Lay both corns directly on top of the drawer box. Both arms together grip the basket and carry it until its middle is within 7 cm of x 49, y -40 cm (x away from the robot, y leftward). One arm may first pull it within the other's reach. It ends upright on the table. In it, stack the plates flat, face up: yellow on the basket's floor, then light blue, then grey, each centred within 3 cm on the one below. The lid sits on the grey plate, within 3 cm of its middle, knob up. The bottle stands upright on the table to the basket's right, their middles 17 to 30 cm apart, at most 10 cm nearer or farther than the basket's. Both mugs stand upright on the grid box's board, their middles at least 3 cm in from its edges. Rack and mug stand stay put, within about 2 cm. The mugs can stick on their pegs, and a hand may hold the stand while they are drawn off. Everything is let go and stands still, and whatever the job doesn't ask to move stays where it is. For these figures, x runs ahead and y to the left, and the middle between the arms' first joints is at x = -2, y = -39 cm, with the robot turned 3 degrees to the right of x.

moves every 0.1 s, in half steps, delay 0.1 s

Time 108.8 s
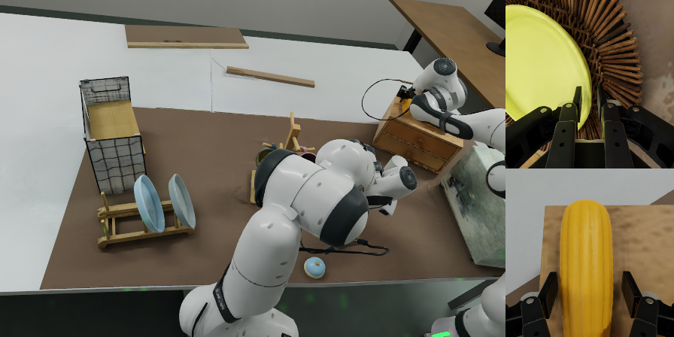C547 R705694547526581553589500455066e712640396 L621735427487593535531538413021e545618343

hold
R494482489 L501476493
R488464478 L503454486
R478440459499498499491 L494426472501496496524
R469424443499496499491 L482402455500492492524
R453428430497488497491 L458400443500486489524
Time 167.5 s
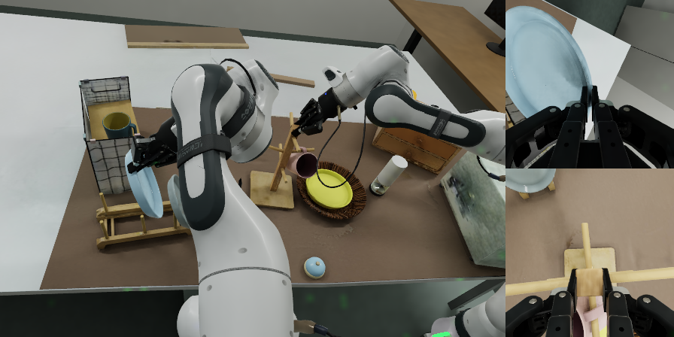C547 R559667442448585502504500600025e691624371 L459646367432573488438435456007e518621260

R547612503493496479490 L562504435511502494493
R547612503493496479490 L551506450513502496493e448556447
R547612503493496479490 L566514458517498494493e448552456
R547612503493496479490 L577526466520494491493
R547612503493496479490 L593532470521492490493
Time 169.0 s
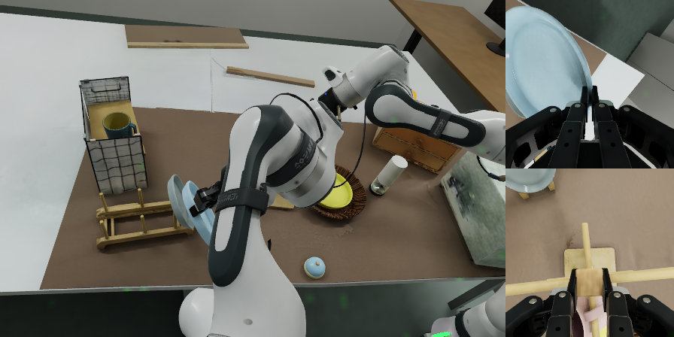C547 R559667442448585502504500600025e691624371 L495656352442581491439450438007e511632248

R547612503493496479490 L581546531522486488493
R547612503493496479490 L593552534524484487493
R547612503493496479490 L576542531521486490493
R545612505493496479490 L577544530521486490493
R547612503493496479490 L581546531522486488493
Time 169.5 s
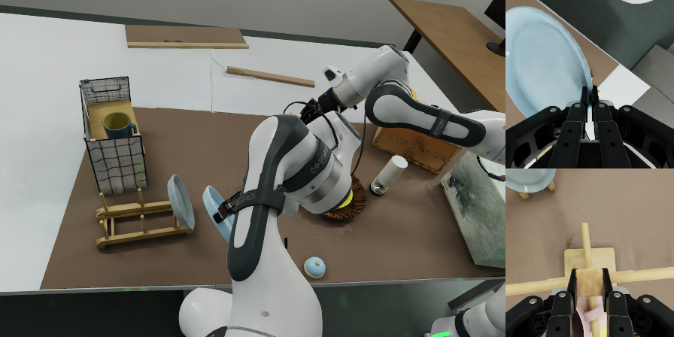C547 R559667442448585502504500600025e691624371 L508663354446584493442458430007e513631249

R547612503493496479490 L592550531525484485493
R547612503493496479490 L577542527521486487493
R545612505493496479490 L577542527521484487493e496492510
R547612503493496479490 L581544528521484487493e496490510
R547612503493496479490 L594550529522482485493
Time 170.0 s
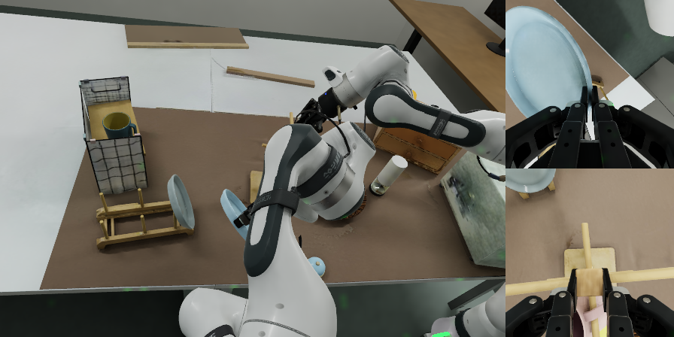C547 R559667442448585502504500600025e691624371 L522670357451587497447468422007e515629251

R545612505493496479490 L581542525520486488493
R545612505493496479490 L581544525521486487493
R545612505493496479490 L587546525522484485493
R547612503493496479490 L597550527524482484493
R547612503493496479490 L580540521521484487493
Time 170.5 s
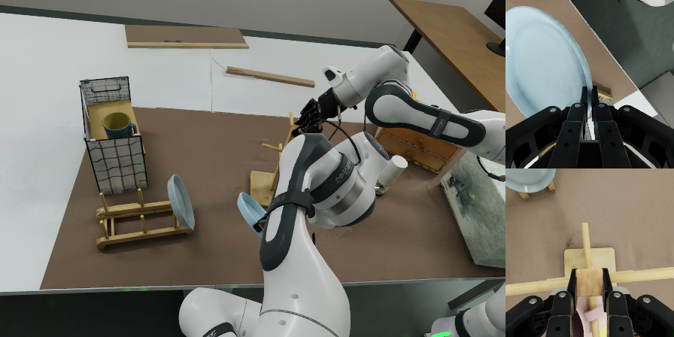C547 R559667442448585502504500600025e691624371 L534677360455589500451476416007e517627252

R547612503493496479490 L581542523521484487493
R545612505493496479490 L585544524520482486493
R547612503493496479490 L595548525522482483493
R545612505493496479490 L580540521520484486493
R545612505493496479490 L582540521520484486493
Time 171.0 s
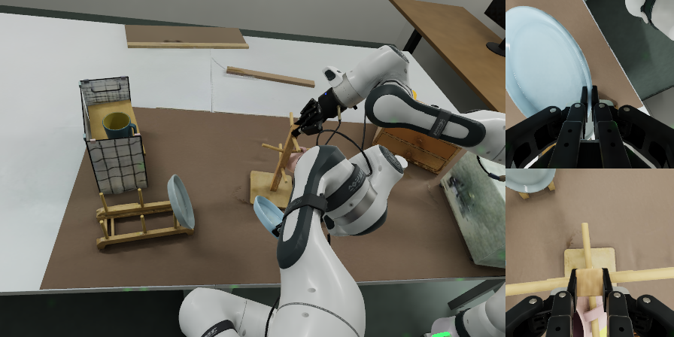C547 R559667442448585502504500600025e691624371 L548684362459591505457485411007e519625254

R545612505493496479490 L587542522520482486493e503482523
R545612505493496479490 L597546527522480483493e506480525
R545612505493496479490 L581540523518482484493
R545612505493496479490 L582542524518482484493
R545612505493496479490 L588542527519480483493
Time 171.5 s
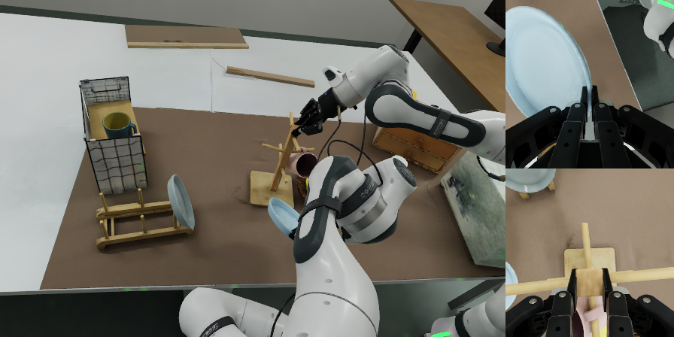C547 R559667442448585502504500600025e691624371 L561692366463593510465496407007e522622258

R545612505493496479490 L597546529522478483493
R545612505493496479490 L581536525518482484493
R545612505493496479490 L580536533518480484493
R545612505493496479490 L581534540519478483493
R545612505493496479490 L590536548522476480493
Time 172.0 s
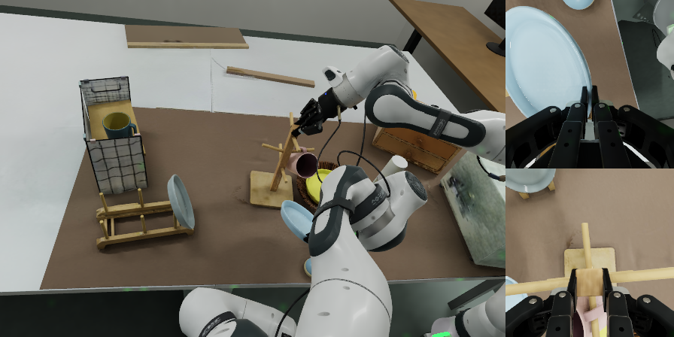C547 R559667442448585502504500600025e691624371 L573699369467593515471505404007e526619263

R545612505493496479490 L577528541518480481493
R545612505493496479490 L577526547518478481493
R545612505493496479490 L582526554518476481493
R545612505493496479490 L590528562521474478493
R545612505493496479490 L576522554517478483493
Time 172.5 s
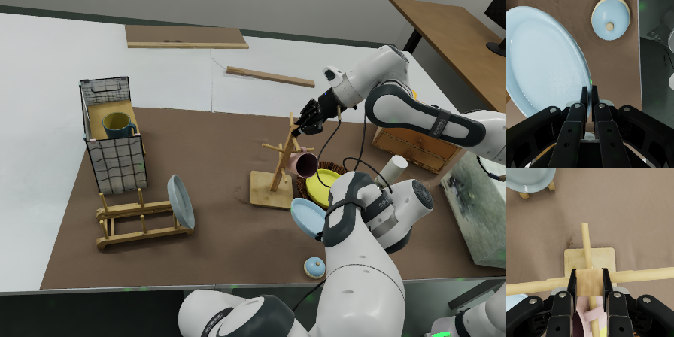C547 R559667442448585502504500600025e691624371 L585705375471593521481516403007e532616269

R545612505493496479490 L573522560517478483493e532476564
R545612505493496479490 L573522568518478481493
R545612505493496479490 L579522579524476481493
R545612505493496479490 L565518568518480484493
R545612505493496479490 L564518572518480484493
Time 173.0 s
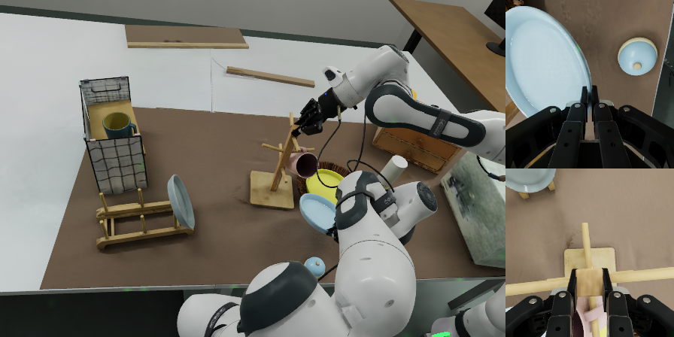C547 R559667442448585502504500600025e691624371 L596711384475593527492526404007e538612280

R545612505493496479490 L564516581519478483493
R545612505493496479490 L567516592522478483493
R545612505493496479490 L558512575518480484493
R545612505493496479490 L559512580517480483493
R545612505493496479490 L558510587518480481493
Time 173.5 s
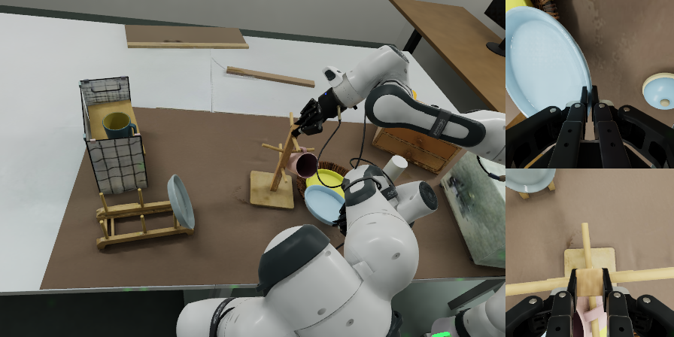C547 R559667442448585502504500600025e691624371 L604715395477592533502534406007e544610293

R545612505493496479490 L563512596522478480493
R545612505493496479490 L554510580517482480493
R545612505493496479490 L555510581515482479493
R545612505493496479490 L554510585514482477493
R545612505493496479490 L552508587514482477493
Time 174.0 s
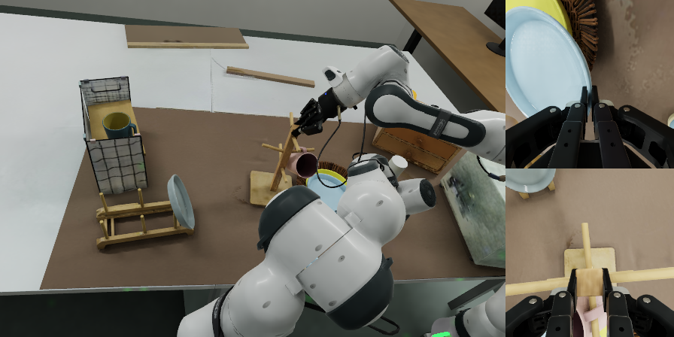C547 R559667442448585502504500600025e691624371 L610718409477588542511545411007e543609312

R545612505493496479490 L549512575508482477493
R545612505493496479490 L544514564504482479493
R545612505493496479490 L538514553503484483493
R545612505493496479490e502508513 L530510532503488489493e497520555
R545612505493496479490e502508513 L524502518503490491493e512510520
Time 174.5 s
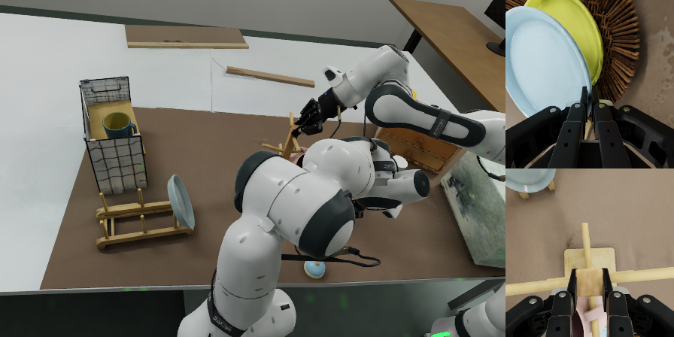C547 R559667442448585502504500600025e691624371 L615720423482588544522547415007e535612335

R545612505493496479490e502508513 L517496508506492494493e520500494
R545612505493496479490 L517490514508492494493
R545612505493496479490e502508513 L514488511508492494493e517498488
R545612505493496479490e502508513 L512486511507492496493e518496484
R545612505493496479490e502508513 L510488510507494496493e519494480
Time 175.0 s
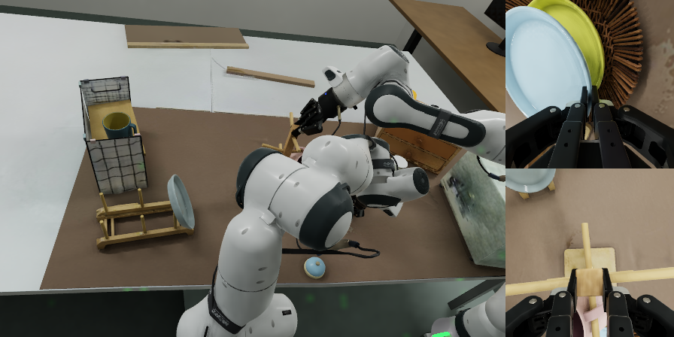C547 R559667442448585502504500600025e691624371 L617721424482588544523547415007e536614338

R545612505493496479490 L510488513508492494493
R545612505493496479490e502508513 L510486510507492493493e515494481
R545612505493496479490e502508513 L510484507507494493493e515492476
R545612505493496479490 L512484511507494493493
R545612505493496479490e502508513 L513484507507494493493e514494477
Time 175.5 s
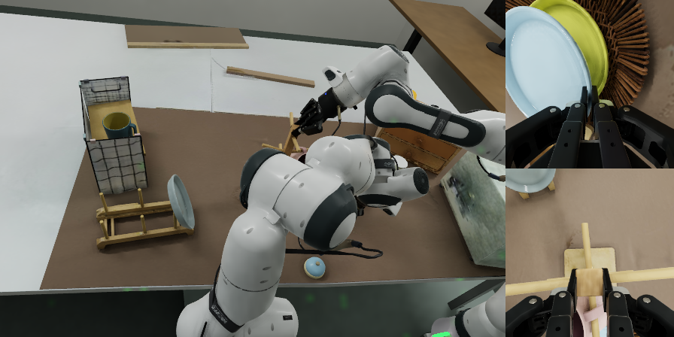C547 R559667442448585502504500600025e691624371 L617722426481588544523548415007e538614338

R545612505493496479490e502508513 L511482505507494490493e514492474
R545612505493496479490 L513484510507492490493
R545612505493496479490e502508513 L513482507507492490493e512492476
R545612505493496479490e502508513 L511482505507494490493e512492473
R545612505493496479490 L513484507507494490493
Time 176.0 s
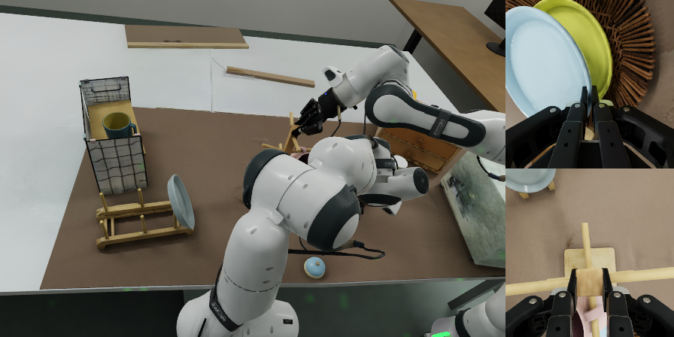C547 R559667442448585502504500600025e691624371 L617722427480587545524549416007e539614338

R545612505493496479490e502508513 L513482504507494490493e511492474
R545612505493496479490e502508513 L511480503504492490493e511490472
R545612505493496479490e502508513 L511480500504492490493e512490470
R545612505493496479490 L513480504505494489493
R545612505493496479490e502508513 L513478504507494490493e508492474
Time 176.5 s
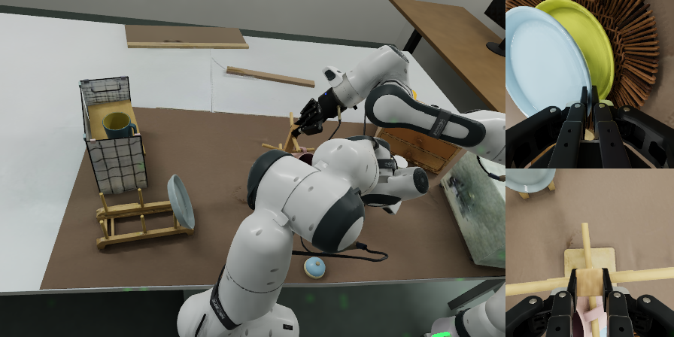C547 R560667442448585502504500600025e691624371 L617723428480587545525549417007e541615338

R545612505493496479490 L511480503507496490493
R545612505493496479490 L510480501504494490493
R545612505493496479490 L510480498504496490493
R545612505493496479490 L510480498504494490493
R545612505493496479490 L510480498504496490493
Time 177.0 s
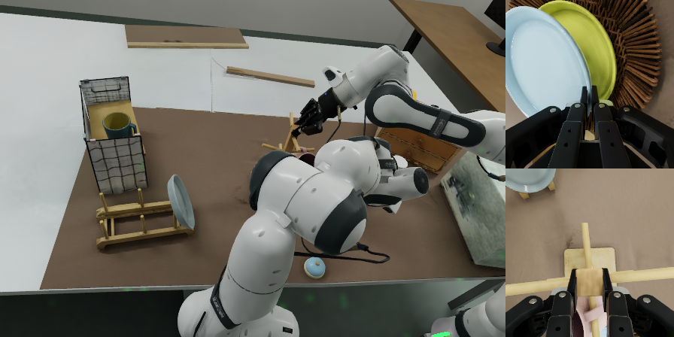C547 R560667442448585502504500600025e691624371 L618723429480587546525550417007e542615337

R545612505493496479490 L506482497504496493493
R545612505493496479490 L501488496503496494493
R545612505493496479490 L497496494
R545612505493496479490 L497504494
R545612505493496479490 L496508496
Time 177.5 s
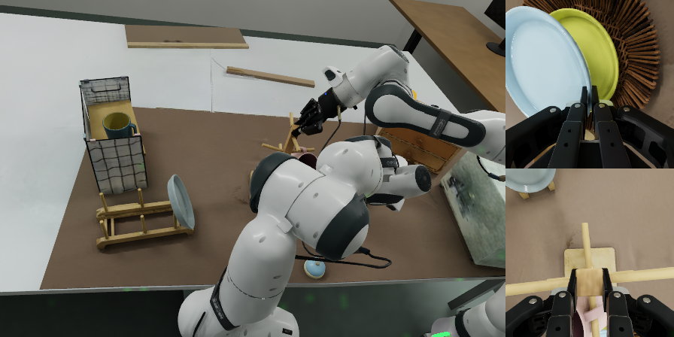C547 R560667442448585502504500600025e691624371 L619719429483586547529550419007e542614335

R545612505493496479490 L497508497
R545612505493496479490 L500504500
R545612505493496479490
R545612505493496479490
R545612505493496479490
R545612505493496479490
R545612505493496479490
R545612505493496479490
R545612505493496479490
R545612505493496479490
R545612505493496479490
R545612505493496479490
R545612505493496479490
R545612505493496479490
R545612505493496479490
R545612505493496479490
R545612505493496479490 L501520501
R545612505493496479490 L500536503
R545612505493496479490 L500538503
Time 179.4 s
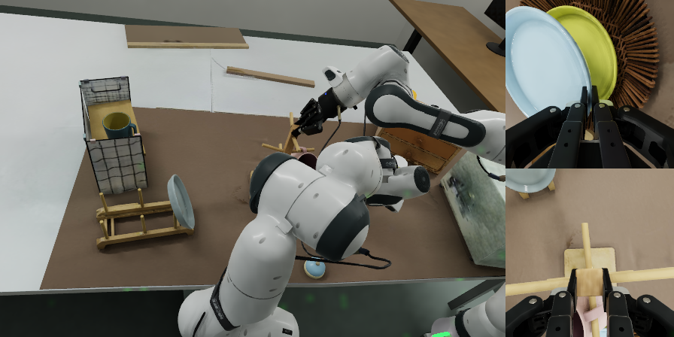C547 R560667442448585502504500600025e691624371 L619721429483587547529550418007e542614335

R545612505493496479490 L501542504
R545612505493496479490 L502540507
R545612505493496479490 L502536507
R545612505493496479490 L500532508506502500493
R545612505493496479490 L500526508
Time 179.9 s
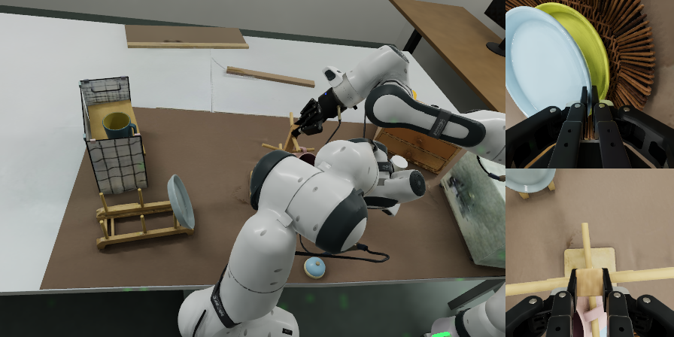C547 R560667442448585502504500600025e691624371 L619727428483587546529549418007e543615338

R545612505493496479490 L499524507
R545612505493496479490 L499524504
R545612505493496479490 L499524504
R545612505493496479490 L500520503
R545612505493496479490 L499516501
